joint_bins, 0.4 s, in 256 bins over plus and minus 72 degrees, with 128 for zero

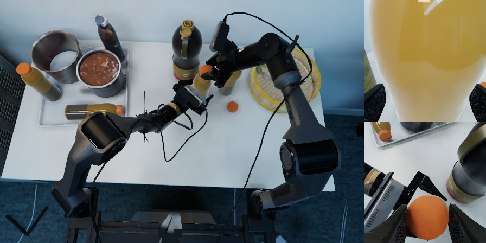R joints 9 100 -89 38 68 -72, 375 -106 245, 18 61 -77, 95 -31 -3, 41. L joints -44 125 -61 2 -47 -3, 386 -99 90, 67 -69 -26, -72 -70 0, 84. Camera -8 -26 895, 32 -1 -95, 1 -100 1

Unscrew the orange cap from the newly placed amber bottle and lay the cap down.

134 109 149 113 110 157 26 132 114 151 137 121 125 237
